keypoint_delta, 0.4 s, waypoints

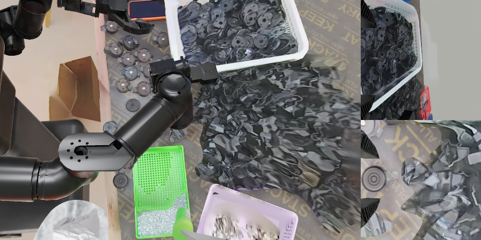R -23 1044 439, 0 100 1, 24 1 -97, 61. L -55 862 642, 96 26 -7, -7 0 -100, 94. Camera 1071, 0 93 36, 100 0 0

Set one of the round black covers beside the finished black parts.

R499515500507501470493500527
